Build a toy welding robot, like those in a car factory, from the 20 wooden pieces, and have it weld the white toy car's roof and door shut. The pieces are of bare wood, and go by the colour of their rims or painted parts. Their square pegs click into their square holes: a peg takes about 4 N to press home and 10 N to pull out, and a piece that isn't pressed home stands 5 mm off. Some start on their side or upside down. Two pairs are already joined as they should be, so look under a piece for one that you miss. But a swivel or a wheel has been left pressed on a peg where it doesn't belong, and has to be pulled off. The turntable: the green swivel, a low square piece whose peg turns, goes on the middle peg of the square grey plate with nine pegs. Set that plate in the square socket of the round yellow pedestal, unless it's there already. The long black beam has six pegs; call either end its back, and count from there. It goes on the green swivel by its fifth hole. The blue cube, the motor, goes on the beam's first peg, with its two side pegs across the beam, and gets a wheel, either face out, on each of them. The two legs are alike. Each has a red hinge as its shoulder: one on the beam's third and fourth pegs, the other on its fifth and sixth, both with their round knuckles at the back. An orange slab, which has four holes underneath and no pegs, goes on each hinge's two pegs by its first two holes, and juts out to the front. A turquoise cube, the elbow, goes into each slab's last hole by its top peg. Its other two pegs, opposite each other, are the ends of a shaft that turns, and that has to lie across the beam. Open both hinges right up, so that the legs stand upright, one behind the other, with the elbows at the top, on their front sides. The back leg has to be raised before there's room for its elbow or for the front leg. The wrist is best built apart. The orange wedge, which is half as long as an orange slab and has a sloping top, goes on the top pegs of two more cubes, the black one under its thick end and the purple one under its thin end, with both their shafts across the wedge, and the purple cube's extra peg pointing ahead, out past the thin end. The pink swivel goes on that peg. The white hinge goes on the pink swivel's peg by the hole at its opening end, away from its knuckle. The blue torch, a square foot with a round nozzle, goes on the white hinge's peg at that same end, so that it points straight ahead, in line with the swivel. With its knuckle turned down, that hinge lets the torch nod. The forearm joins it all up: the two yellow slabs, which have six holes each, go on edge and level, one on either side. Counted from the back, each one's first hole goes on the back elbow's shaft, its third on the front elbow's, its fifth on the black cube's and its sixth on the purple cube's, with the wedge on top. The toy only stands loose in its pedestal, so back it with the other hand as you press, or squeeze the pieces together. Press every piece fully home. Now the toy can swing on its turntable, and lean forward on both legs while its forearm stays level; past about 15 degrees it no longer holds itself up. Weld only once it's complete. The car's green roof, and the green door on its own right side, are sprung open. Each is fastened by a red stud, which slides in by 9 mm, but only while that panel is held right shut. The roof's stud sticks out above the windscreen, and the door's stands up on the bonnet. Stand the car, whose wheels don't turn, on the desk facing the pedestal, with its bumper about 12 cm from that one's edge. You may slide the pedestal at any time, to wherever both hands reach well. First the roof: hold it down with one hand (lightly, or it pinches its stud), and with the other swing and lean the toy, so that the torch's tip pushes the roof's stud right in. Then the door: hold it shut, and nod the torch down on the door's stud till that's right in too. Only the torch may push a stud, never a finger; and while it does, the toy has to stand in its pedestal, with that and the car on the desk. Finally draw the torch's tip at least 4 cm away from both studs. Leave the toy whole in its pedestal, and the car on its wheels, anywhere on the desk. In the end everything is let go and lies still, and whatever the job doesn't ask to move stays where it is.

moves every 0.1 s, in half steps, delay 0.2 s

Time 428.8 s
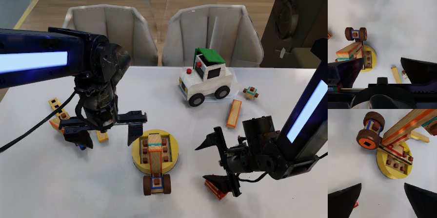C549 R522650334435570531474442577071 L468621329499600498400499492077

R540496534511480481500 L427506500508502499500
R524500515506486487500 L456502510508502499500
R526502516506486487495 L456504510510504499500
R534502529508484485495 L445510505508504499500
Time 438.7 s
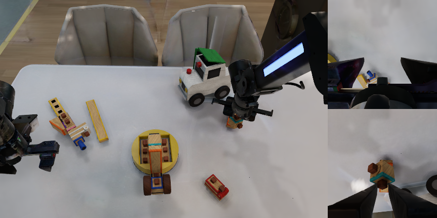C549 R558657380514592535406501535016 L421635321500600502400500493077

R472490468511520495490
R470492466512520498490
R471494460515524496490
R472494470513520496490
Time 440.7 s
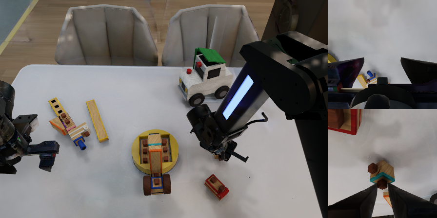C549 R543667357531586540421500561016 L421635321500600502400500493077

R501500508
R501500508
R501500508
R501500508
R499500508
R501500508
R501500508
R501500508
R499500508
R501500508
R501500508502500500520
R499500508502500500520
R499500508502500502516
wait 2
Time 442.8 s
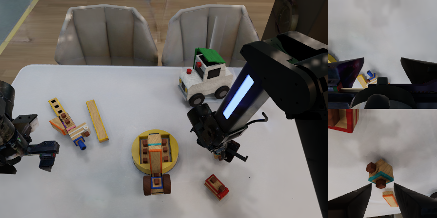C549 R543667358530586540421499561036 L421635321500600502400500493077

R515462526488496498500
R525470542482494500500
R532480547480492499500
R530486544480488501500
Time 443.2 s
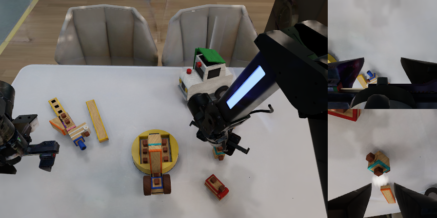C549 R543660360528589536420501560036 L421635321500600502400500493077

R531496542478488501508
R531498542477488503508
R531502542479488503510
R531502542479488505506
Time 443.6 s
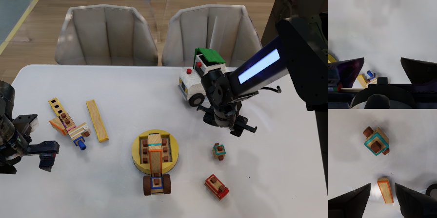C549 R548658370523594526416505555041 L421635321500600502400500493077

R531506542479488505509
R531508542481488508506
R531512540481488508506
R531514540481488510500
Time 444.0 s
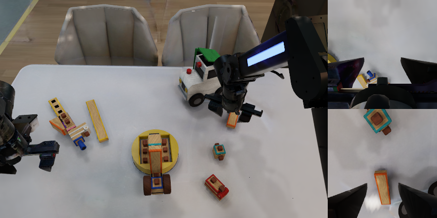C549 R553659380516598516413506549052 L421635321500600502400500493077

R531518540482488512500
R528520534485490510500
R518516519489492507500
R511520510489494505500
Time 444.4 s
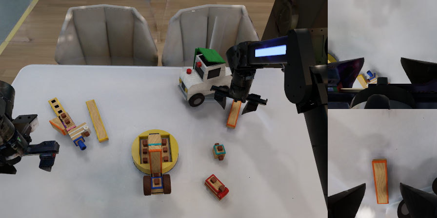C549 R558662390506600507410503543056 L421635321500600502400500493077

R509522511493494505500
R511524510494496503500
R511518508494496501500
R506516503
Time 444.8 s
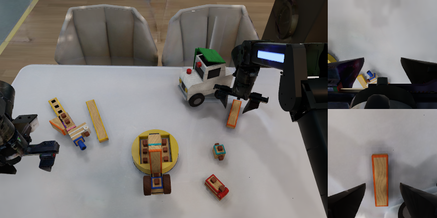C549 R560665393501600503408500540056 L421635321500600502400500493077

R504518497
R502518498
R504518501
R504516503
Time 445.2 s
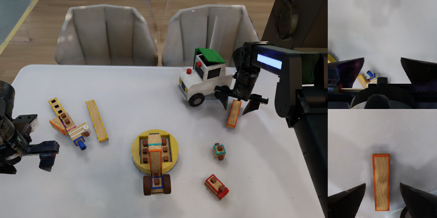C549 R561668393499600500408499539056 L421635321500600502400500493077

R503510504
R504504503
R504502503
R504502503
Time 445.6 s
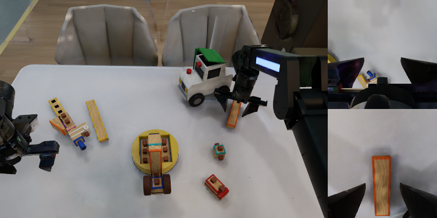C549 R561671393499600500408500539056 L421635321500600502400500493077

R504500503
hold
hold
hold
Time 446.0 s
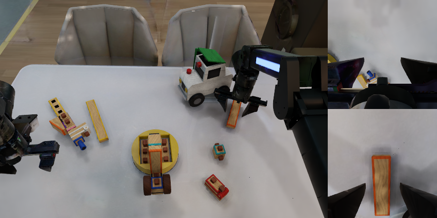C549 R561671393499600500408500539056 L421635321500600502400500493077

hold
hold
hold
hold
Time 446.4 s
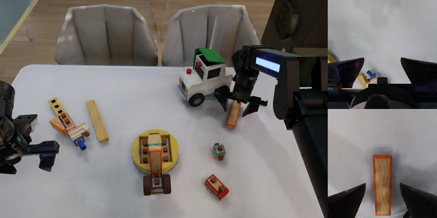C549 R561671393500600500408500538056 L421635321500600502400500493077

R500508500
R500516500
R502518498
R502516498
R502510500
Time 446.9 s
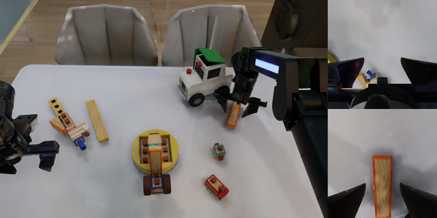C549 R562672394501600500408500538056 L421635321500600502400500493077

R502512498
R502514498
R502512500
R502508500502502500460
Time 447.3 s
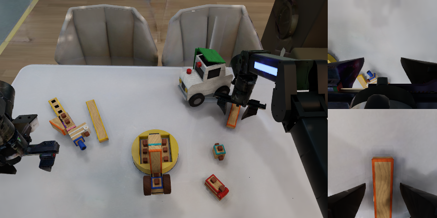C549 R562675393501600500408501538056 L421635321500600502400500493077

R502502500502502500460
R504502499500500498460
R507502495498500498469
R507502495498500498469
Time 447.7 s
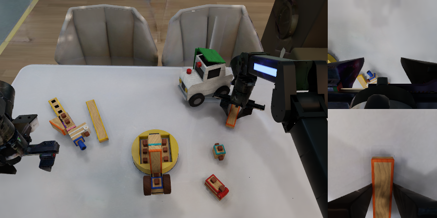C549 R561676394499600502408499538031 L421635321500600502400500493077

R507502495498502498469
R507502495
R506502497
R504502497
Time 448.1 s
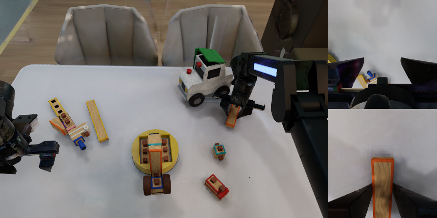C549 R561676394499600502408499538031 L421635321500600502400500493077

R504502497
hold
hold
R500486498
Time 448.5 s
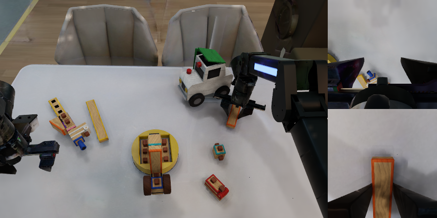C549 R562676394500600501408499538031 L421635321500600502400500493077

R500470498
R497454479500494502490
R488440468503488504490
R483438463507478505490
R479446461509470505490
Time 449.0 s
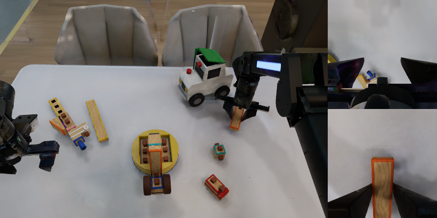C549 R563673388503600497407504538031 L421635321500600502400500493077

R479464477507476505490
R477466477507476507490
R476462465507472507490
R472456452507468507490
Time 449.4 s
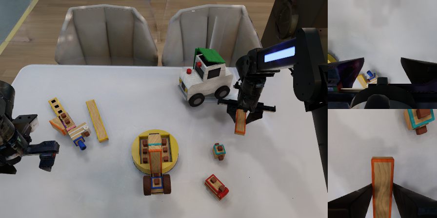C549 R563665378503600498403503524031 L421635321500600502400500493077

R470458454507466507490
R475470476507478507490
R475472474507478507490
R471468460507474507490
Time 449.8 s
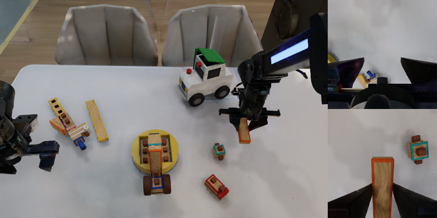C549 R561660367503600497400503507031 L421635321500600502400500493077

R470470466505476507490
R468472467507476507490
R468470455505472507490
R470474470505478507490
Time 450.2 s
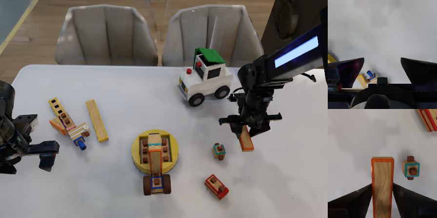C549 R559656359503600498400503495031 L421635321500600502400500493077

R468478471507478507490
R463476459505472507490
R466478471505478509490
R463482473505478509490
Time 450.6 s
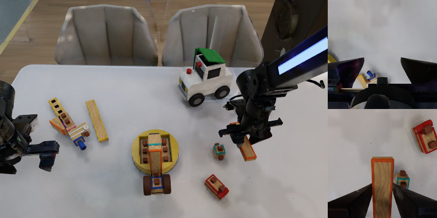C549 R556653348504600498402503480031 L421635321500600502400500493077

R459482460505474509490
R445484446503468508490
R442488448505468509490
R455490472505478509490
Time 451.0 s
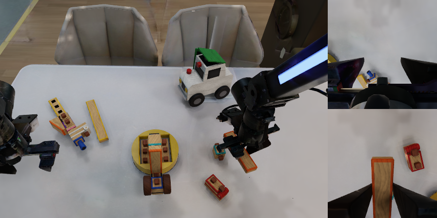C549 R551651338504600498406503466031 L421635321500600502400500493077

R448500481505480509490
R436512477505476509490
R440510480503480508490
R450518495503482508490
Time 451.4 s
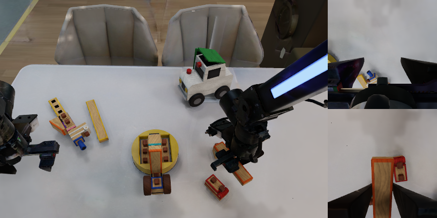C549 R546651331504600499412503453031 L421635321500600502400500493077

R455526506503482508490
R455524508503482508490
R464520513503490510490
R472518514503496510490
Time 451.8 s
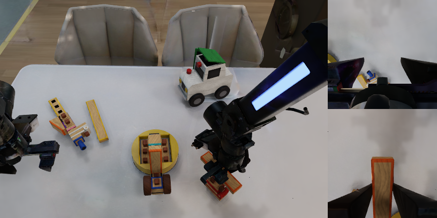C549 R539656328504600499418503443031 L421635321500600502400500493077

R476516511503498510490
R476512511503498508490
R478504511503498508490
R479504507501498508490
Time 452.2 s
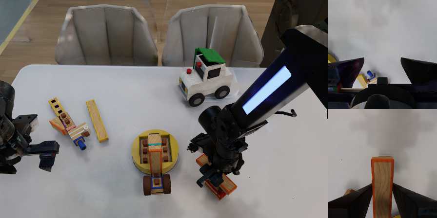C549 R536661329504600500420503440031 L421635321500600502400500493077

R479506507501498508490
R481510506501498510490
R481508506503498510490
R481502508503498508490
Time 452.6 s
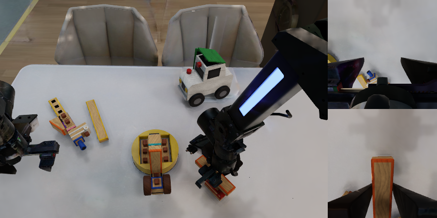C549 R536664329504600500420503440031 L421635321500600502400500493077

R481498506501498508490
R481496504501498508490
R479494503501498508490
R479494503501498508490
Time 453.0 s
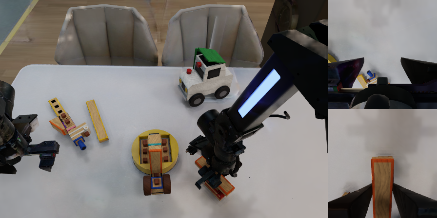C549 R536665329504600500420503440031 L421635321500600502400500493077

R481494504501498508490
R485494504501498508490
R489496505501500506490
R492496503
R496498501
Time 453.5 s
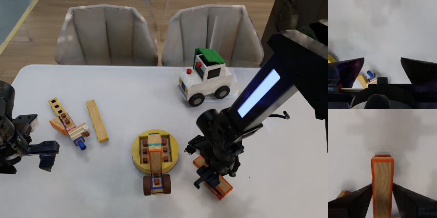C549 R534665329501600500421501439031 L421635321500600502400500493077

hold
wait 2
R500502502498498500490
R499504504
R500506500
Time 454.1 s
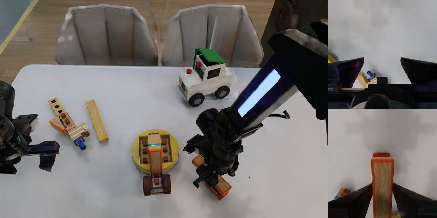C549 R534664330500600501421501439031 L421635321500600502400500493077

R503506496
R503504496
R503504496
R503504496
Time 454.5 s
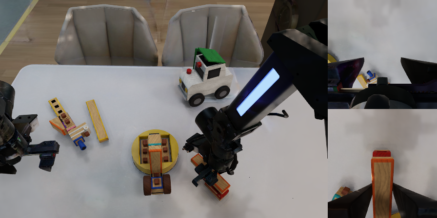C549 R533664331500600501421500439031 L421635321500600502400500493077

R502502498
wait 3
R502502498
R504504499
R504504499
hold
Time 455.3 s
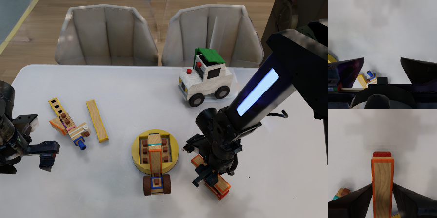C549 R534665330500600500421500439031 L421635321500600502400500493077

hold
hold
R498500500500498502490
R498502500
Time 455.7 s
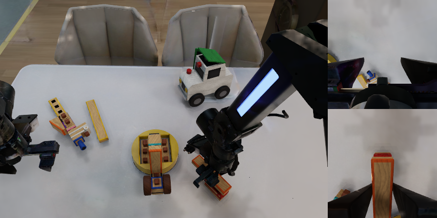C549 R534665330500600500421500439031 L421635321500600502400500493077

hold
R500504502
R500504502
R500504502
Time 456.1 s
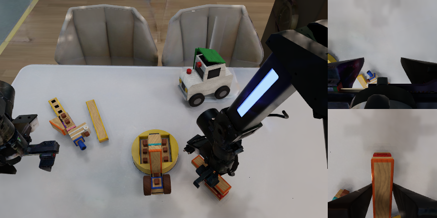C549 R534665330500600500421500438031 L421635321500600502400500493077

R500508500
R500512500
R500508502
hold
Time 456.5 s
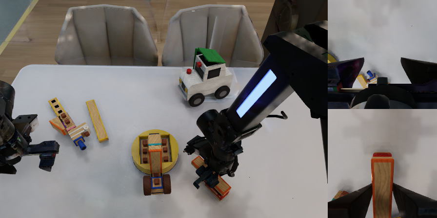C549 R534667330500600500421499438031 L421635321500600502400500493077

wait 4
R500512498
R501520496
R501516496497500496490
R500512498493500493490
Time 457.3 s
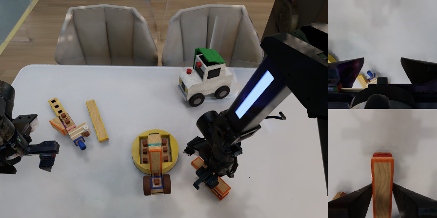C549 R534668330500600500422499438031 L421635321500600502400500493077

R500512498495500495490
R503512496
R503512496507500505490
R503510496513500510490
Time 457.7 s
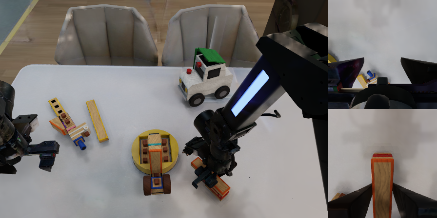C549 R534668330502600496422499438031 L421635321500600502400500493077

R500510498509500507490
R500510500
R500510498498500498490
R500510498497500496490
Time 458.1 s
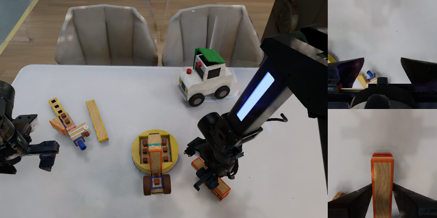C549 R534668330498600501422500438031 L421635321500600502400500493077

R500510498
R500510498
R500504500
R497498504
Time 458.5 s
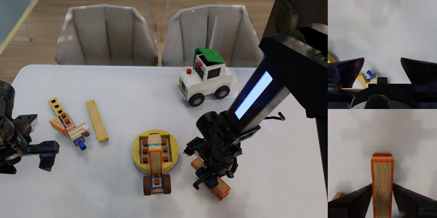C549 R534668330500600500422499438031 L421635321500600502400500493077

R498486502
R500476502
R500478500
R500486498
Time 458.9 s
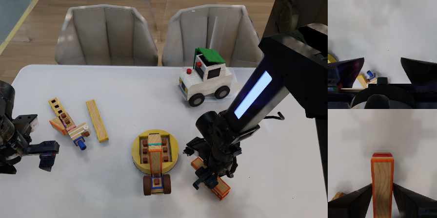C549 R534668330500600499422500438031 L421635321500600502400500493077

R500492498
R500494498
R500494498
R500494500
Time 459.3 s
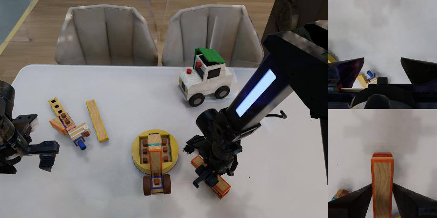C549 R534666330500600500422500438031 L421635321500600502400500493077

hold
hold
hold
hold
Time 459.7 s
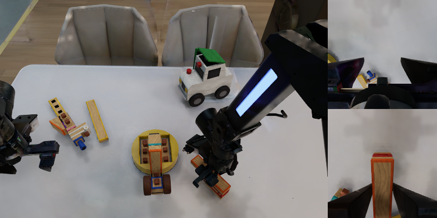C549 R533665330500600500422500438031 L421635321500600502400500493077

R502486502502498502490
R504472503
R511466512500484500490
R518468519498472500490
R525470526498464500490
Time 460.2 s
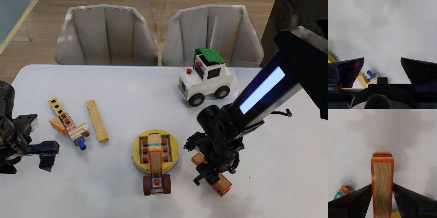C549 R534662331500600501422500437031 L421635321500600502400500493077

R528472532500460500490
R532478535500456500490
R531480536500456500490
R533484539498456500490
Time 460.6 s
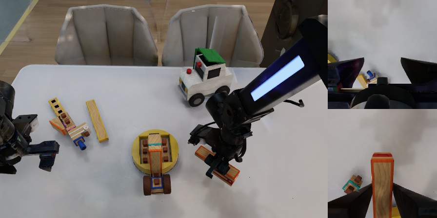C549 R538657335500600500434500425031 L421635321500600502400500493077

R533488541498454500490
R533494539498454500490
R534500533496454499490
R534502535498456500490
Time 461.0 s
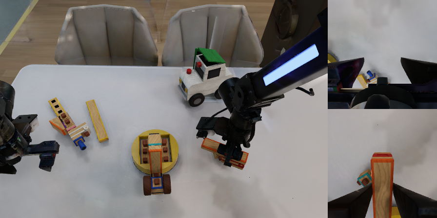C549 R545653345501600501459501409031 L421635321500600502400500493077

R535504537498456502490
R533510537498456502490
R532516535496456501490
R525524528496458501490
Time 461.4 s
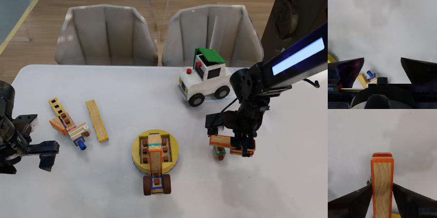C549 R552653352501600502484502401031 L421635321500600502400500493077

R519528521496462501490
R511522510497474504490
R503522504497486504490
R497524504499492504490
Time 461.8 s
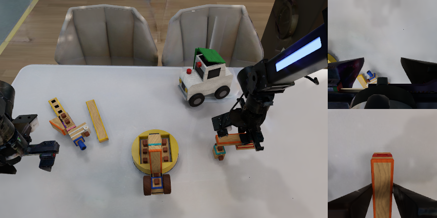C549 R557657357502600500507500400031 L421635321500600502400500493077

R496526501499494504490
R498520502
R498520498
R496520497
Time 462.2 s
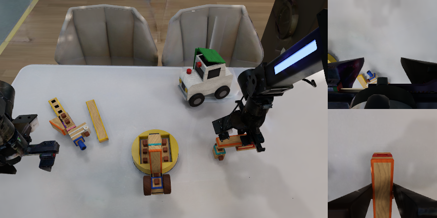C549 R558660358502600501512501401031 L421635321500600502400500493077

R497522496
R497522496
R496516497
R497510496
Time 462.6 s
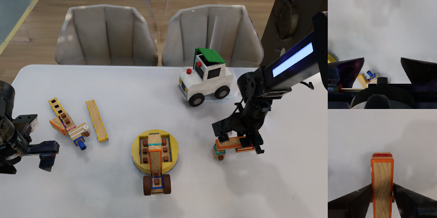C549 R558663358502600501512501401031 L421635321500600502400500493077

R497506496
R497506496
R497506496
R497506496
R496506497
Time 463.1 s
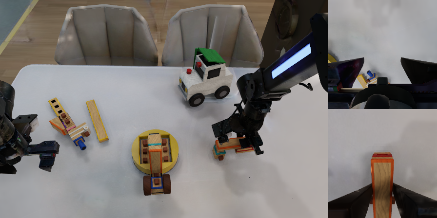C549 R558664358502600501512501401031 L421635321500600502400500493077

R498504498
hold
hold
hold
